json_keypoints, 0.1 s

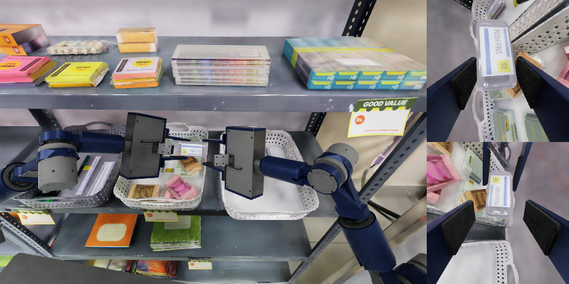R 513 86 152, 53 74 -42, 56 7 83, 59. L 532 166 135, 61 -56 -56, -66 4 -75, 46. Base. Head 10 42. Camera 115 11 552, 74 11 -67, 15 -99 0
{"right": {"points": [449.2, -2.8, 202.5, 490.6, 82.8, 119.4, 534.5, 88.6, 184.6]}, "left": {"points": [459.3, 232.4, 202.9, 510.9, 167.0, 110.6, 554.0, 164.1, 160.1]}, "base": [0.0, 0.0, 0.000], "head": [0.174, 0.731]}

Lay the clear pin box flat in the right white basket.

{"right": {"points": [455.0, 2.0, 198.6, 497.2, 88.3, 116.6, 541.0, 92.9, 181.8]}, "left": {"points": [459.3, 232.6, 203.0, 525.5, 166.2, 127.3, 539.6, 165.2, 143.5]}}
